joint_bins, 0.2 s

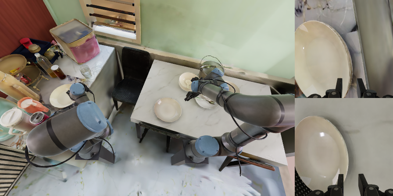R joints -85 -96 -124 -63 121 -23, 389 -351 107, -20 49 -85, 34 -78 -53, 25. L joints -55 -73 -153 -13 106 65, 336 543 132, 26 48 -84, -37 -76 -54, 25. Camera -174 -13 1019, 52 -1 -85, 3 -100 3

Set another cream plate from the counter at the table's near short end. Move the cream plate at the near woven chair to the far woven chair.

133 124 122 141 129 133 74 128 127 128 129 128 128 73
